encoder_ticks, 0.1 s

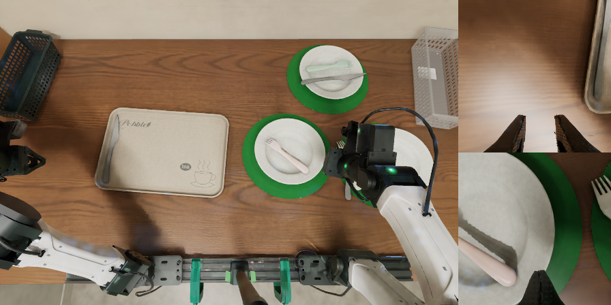R joints -1 69 39 -33 -6 11, 278 -244 108, 45 8 -89, -16 -97 -16, 0. L joints 54 117 97 -72 21 53, 267 526 122, 27 -24 -93, 0 -97 25, 23. Camera 63 34 785, 33 -1 -95, 0 -100 1
2032,2830,2488,1677,1981,2168,0,2657,3382,3149,1230,2287,2655,23

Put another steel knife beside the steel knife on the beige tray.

1991,2822,2468,1680,1991,2123,15,2657,3382,3149,1230,2287,2655,22
